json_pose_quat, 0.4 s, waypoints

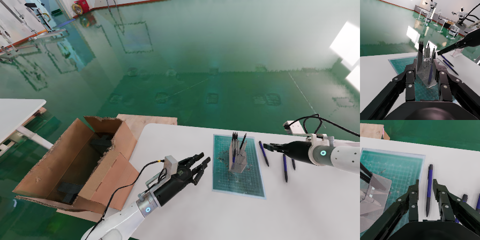R 630 -231 79, 55 27 -79, 28 -95 -14, 27. L 465 51 172, 80 -59 -12, -54 -78 32, 31. Camera 215 21 707, 61 26 -75, 25 -96 -12
{"right": {"position": [0.630, -0.231, 0.079], "rotation": [0.110, -0.940, -0.111, -0.303], "gripper": 0.027}, "left": {"position": [0.465, 0.051, 0.172], "rotation": [0.308, 0.738, -0.117, 0.589], "gripper": 0.031}}

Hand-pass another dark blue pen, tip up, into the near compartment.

{"right": {"position": [0.639, -0.238, 0.073], "rotation": [0.095, -0.946, -0.093, -0.295]}, "left": {"gripper": 0.032}}
